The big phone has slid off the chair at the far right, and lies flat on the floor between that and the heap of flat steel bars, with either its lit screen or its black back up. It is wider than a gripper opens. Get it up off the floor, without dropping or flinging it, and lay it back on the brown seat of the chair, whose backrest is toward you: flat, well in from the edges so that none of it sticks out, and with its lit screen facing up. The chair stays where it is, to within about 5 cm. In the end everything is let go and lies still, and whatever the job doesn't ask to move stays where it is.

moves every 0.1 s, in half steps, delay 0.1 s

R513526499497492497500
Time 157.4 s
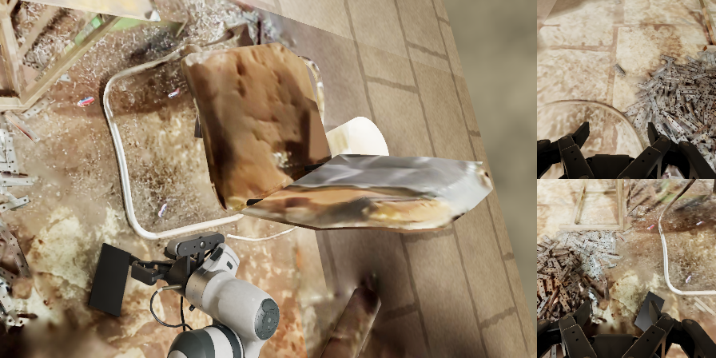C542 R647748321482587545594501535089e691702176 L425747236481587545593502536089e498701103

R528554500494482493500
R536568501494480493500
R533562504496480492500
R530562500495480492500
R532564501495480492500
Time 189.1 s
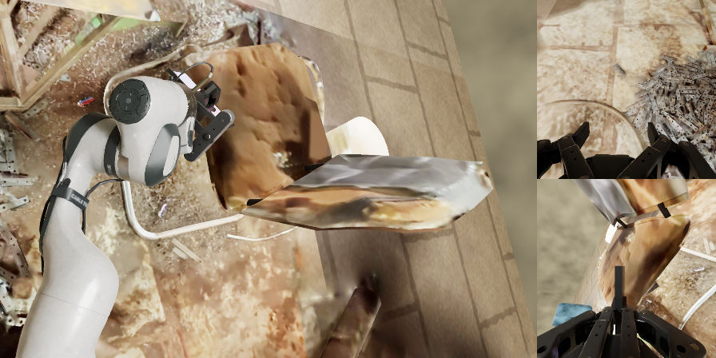C542 R654703394578546543483581444010e598712251 L425747236481587545593502536089e498701103

hold
hold
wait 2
R528504511503504503490
R557508519509506505490
R571510527511504506490
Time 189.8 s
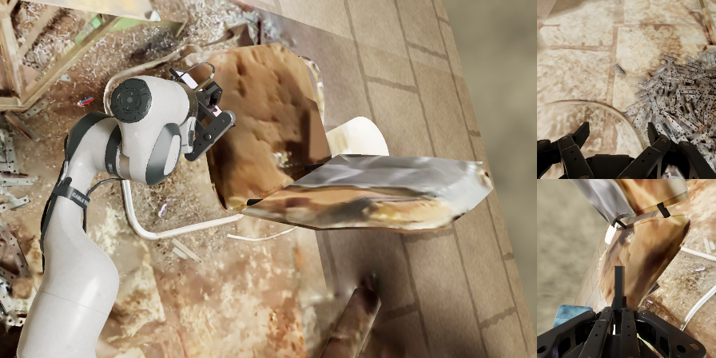C542 R657703395578545543481582446010e598713253 L425747236481587545593502536089e498701103

R566512525511502506490
R557514519508504507490
R561512521509506505490
R565510526511504506490
R564512524511504506490
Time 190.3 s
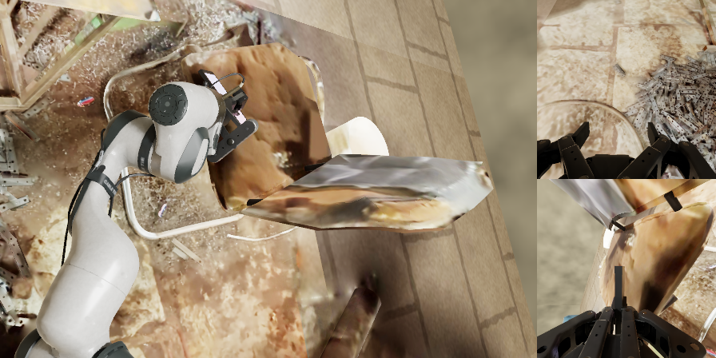C542 R673706401578545543475585454010e601713259 L425747236481587545593502536089e498701103

R559512520509504505490
R560510522509504505490
R561510525511504506490
R562510523511504506490
R562510523511504506490
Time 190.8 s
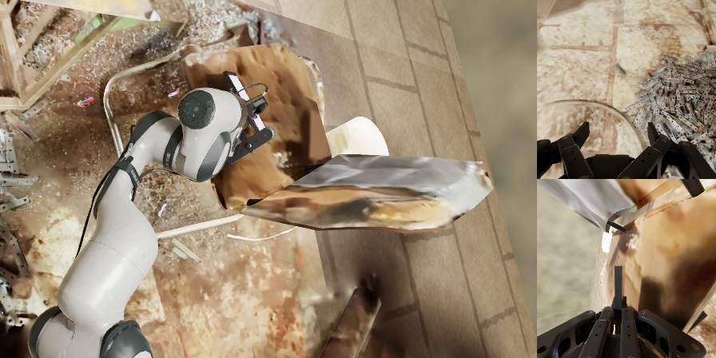C542 R692709407578545543469588464010e605713268 L425747236481587545593502536089e498701103

R559512524510504508490
R561510525508504507490
R560510527509504505490
R560512527509504505490
R559516526509502505490
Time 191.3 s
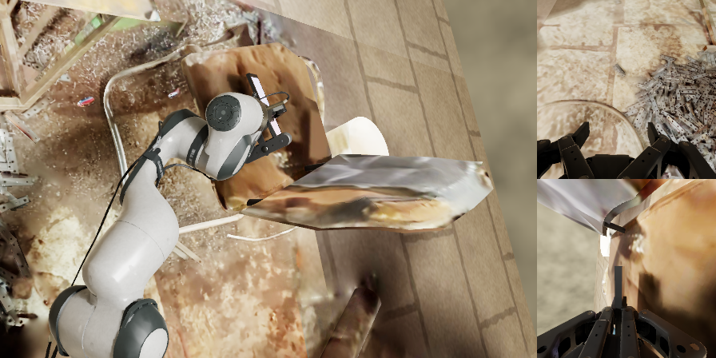C542 R708711412578545542463589473010e612712278 L425747236481587545593502536089e498701103

R558518528507502505490
R553520529505500504490
R540520526
R532518523
R523518517
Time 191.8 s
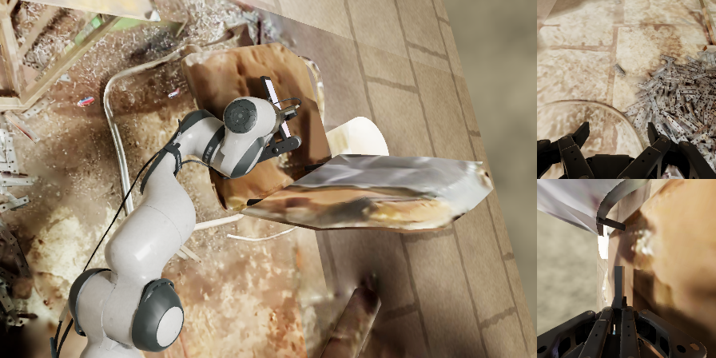C542 R722716418578545543460589478010e619713286 L425747236481587545593502536089e498701103

R522518517
R514510509
R510506508
R505508508
R511510511
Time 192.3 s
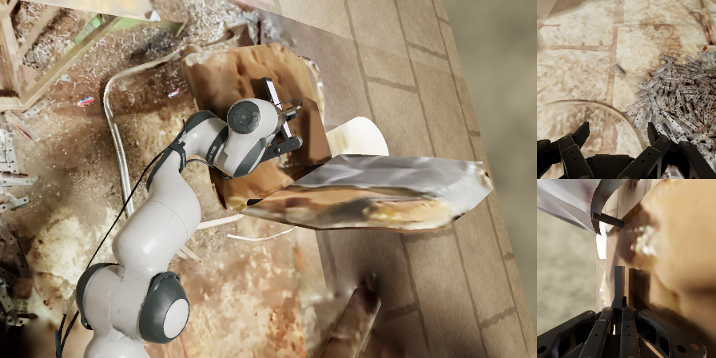C542 R727720421578546543460589478010e622714289 L425747236481587545593502536089e498701103

R512508509
R507508505
R500512504
R499510504
R501506503
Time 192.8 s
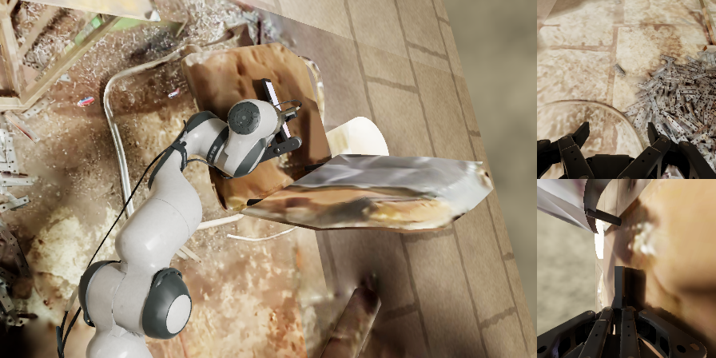C542 R729723422578546543460589477010e624715291 L425747236481587545593502536089e498701103

R502504501
hold
hold
hold
hold
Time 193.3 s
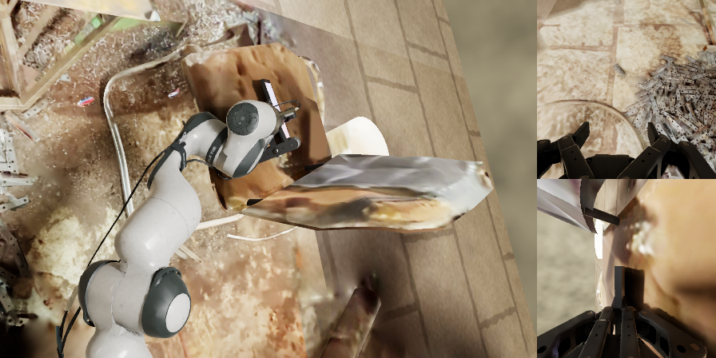C542 R729724422578546543460589477010e624715291 L425747236481587545593502536089e498701103

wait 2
R500502500502502501514
R500502500500502500510
R498504499501500498521
R496506499500500500512
R488504491500500500509
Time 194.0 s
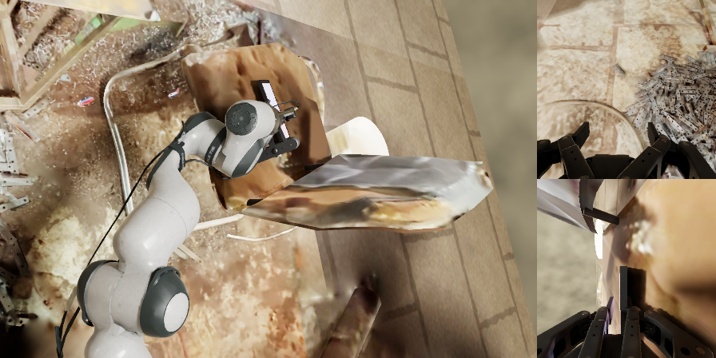C542 R729724423578545543460589478027e623716291 L425747236481587545593502536089e498701103

R481504489
R467502481
R460502476
R454502470
R452504469
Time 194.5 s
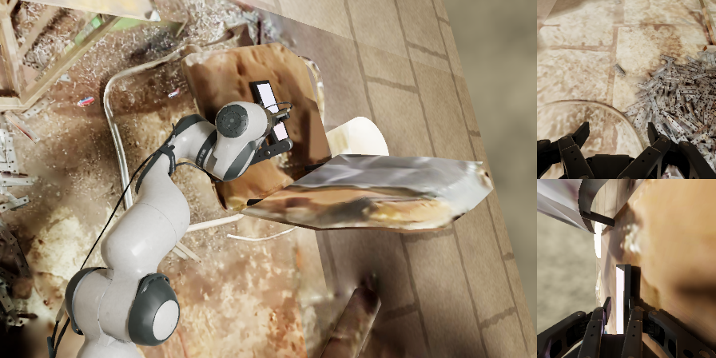C542 R722724419578545544460589478031e618716287 L425747236481587545593502536089e498701103

R451496467493498497500
R448488468486494493500
R451462467491496496519
R452446467498500499519
R461426473499500502536
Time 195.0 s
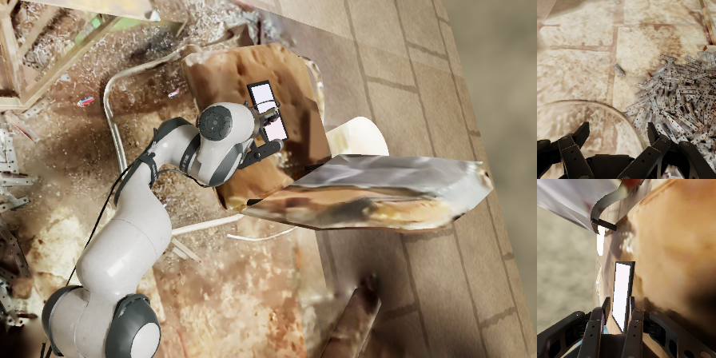C542 R708718411578545544464589472039e609715277 L425747236481587545593502536089e498701103

R467416481497500501526
R477408487497500501536
R481408489497502501527
R489452494499502502517
R498490499499502502508
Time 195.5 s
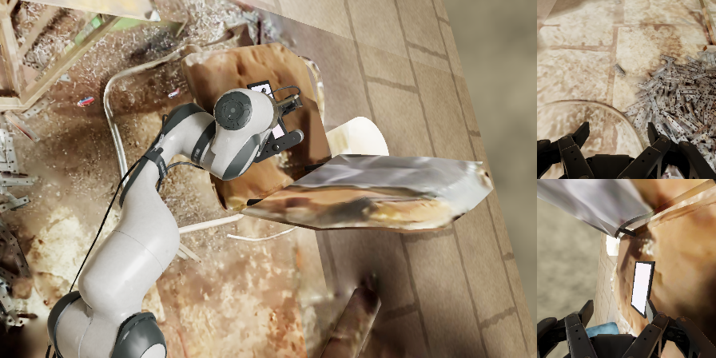C542 R701696407578545544464589472085e610710273 L425747236481587545593502536089e498701103

R505512504
R503506503
hold
hold
hold
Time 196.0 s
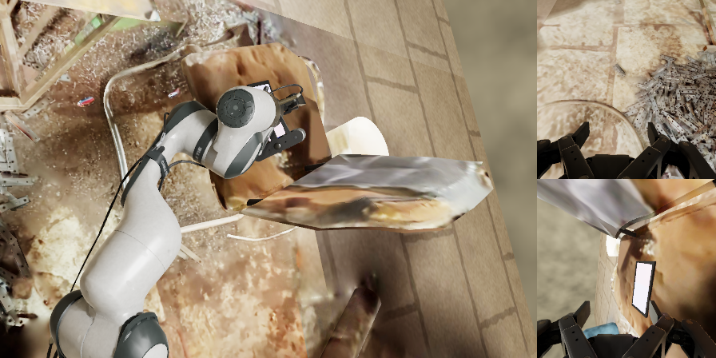C542 R701696407578546543464589472089e610709273 L425747236481587545593502536089e498701103

hold
hold
hold
hold
hold
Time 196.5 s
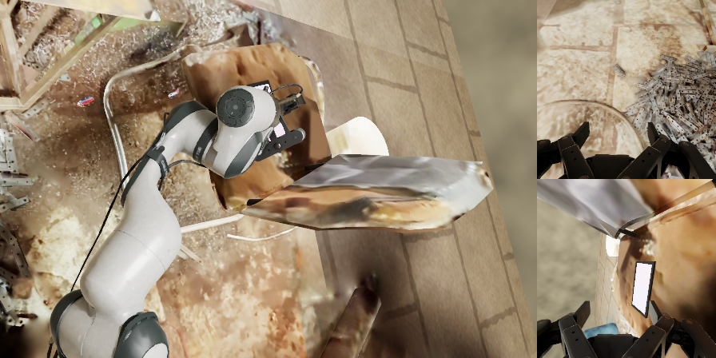C542 R701696407578546543464589472089e610710273 L425747236481587545593502536089e498701103

hold
hold
hold
hold
hold
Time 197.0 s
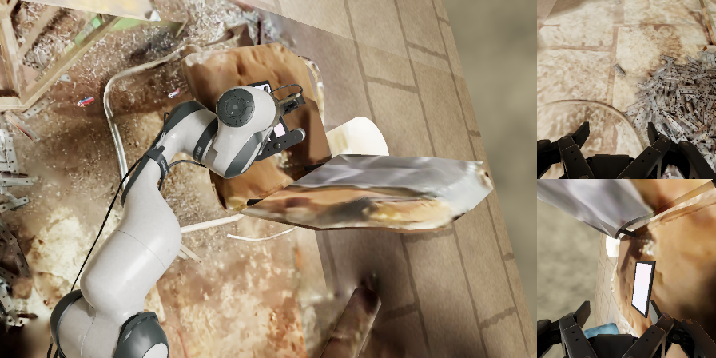C542 R701696407578546543464589472089e610710273 L425747236481587545593502536089e498701103

done
